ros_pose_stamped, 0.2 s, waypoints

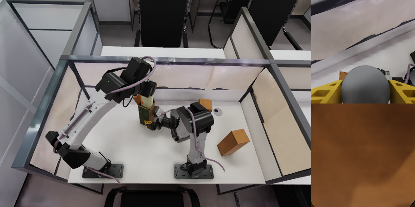R 288 4 68, 41 89 -21, 91 -42 0, 66. L 293 14 360, 66 -29 -70, -41 -91 -1, 46. Camera -172 -13 931, 54 -2 -84, 0 -100 3
right_pose: {position: {x: 0.2882, y: 0.0043, z: 0.0675}, orientation: {x: -0.656, y: -0.417, z: -0.531, w: 0.338}}
right_gripper: {position: 0.0656}
left_pose: {position: {x: 0.2928, y: 0.0140, z: 0.3604}, orientation: {x: 0.900, y: -0.196, z: 0.382, w: 0.080}}
left_gripper: {position: 0.0459}

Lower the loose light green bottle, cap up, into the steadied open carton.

right_pose: {position: {x: 0.2889, y: 0.0035, z: 0.0647}, orientation: {x: -0.663, y: -0.415, z: -0.524, w: 0.337}}
right_gripper: {position: 0.0626}
left_pose: {position: {x: 0.2877, y: 0.0180, z: 0.3230}, orientation: {x: 0.901, y: -0.196, z: 0.378, w: 0.078}}
left_gripper: {position: 0.0348}
